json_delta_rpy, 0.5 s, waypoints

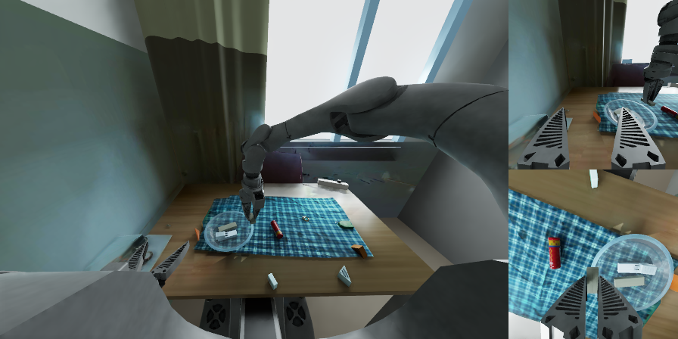R 258 20 83, 10 1 -100, -29 96 -1, 24. L 58 291 165, 97 0 -24, 0 -100 0, 118. Base. Camera -243 25 586, 89 -3 -45, -3 -100 1

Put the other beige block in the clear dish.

{"right": {"position": {"x": -3.0, "y": 50.8, "z": -39.9}, "rotation": {"roll": 0.2, "pitch": 0.1, "yaw": 1.0}, "grip": 0.16}, "base": {"forward": 0.0, "left": -0.2, "turn_left": 0.0}}
